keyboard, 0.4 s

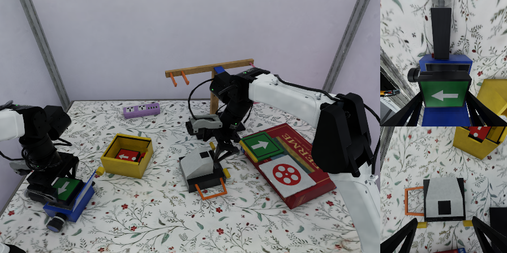R 58 534 516, -43 89 -13, -28 0 96, 93. L -359 560 398, 1 100 -2, 23 1 97, 74. Camera 647, -1 65 76, 100 1 0

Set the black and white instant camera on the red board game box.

R> a9 f22 s1 k1 L> a1 f6 w1 x14
